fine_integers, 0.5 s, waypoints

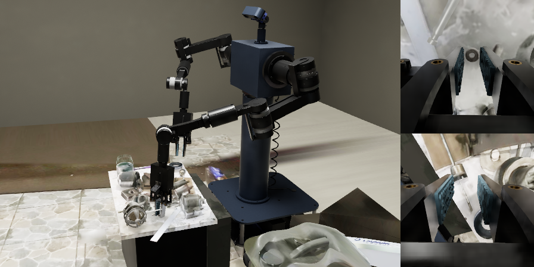R 406 -34 113, 18 27 -94, 82 -58 -1, 27. L 610 324 17, 11 8 -99, 57 -82 0, 19. Camera 951 1737 894, -32 -88 -34, -94 34 0
40615,-3384,11298,-26174,-13526,-4310,2671,60964,32350,1742,-29537,-9267,-1984,1884

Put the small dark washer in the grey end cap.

40733,-3931,12329,-27091,-12573,-3999,2850,60814,32159,2810,-29566,-9317,-1957,564
